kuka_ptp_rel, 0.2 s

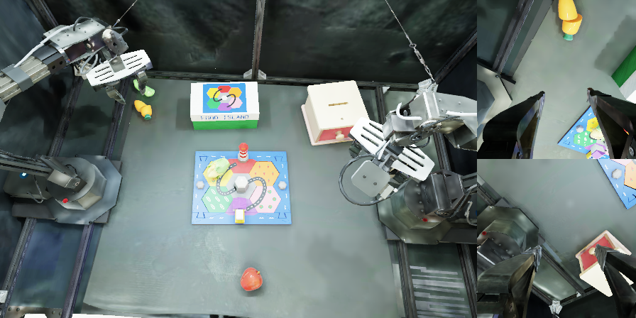R joints 0 -25 15 0 99 -52, 4 -250 281, 0 0 -100, 59 80 1, 59. L joints 59 -16 27 -1 79 -66, 218 324 180, 0 0 -100, 56 -83 0, 46. Camera -271 19 890, 41 1 -91, 5 -100 1

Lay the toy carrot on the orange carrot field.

R: GRIP(60.0)
L: PTP_REL {A1 1.80, A2 2.99, A3 1.58, A4 -0.01, A5 -4.54, A6 1.98}
L: GRIP(50.2)
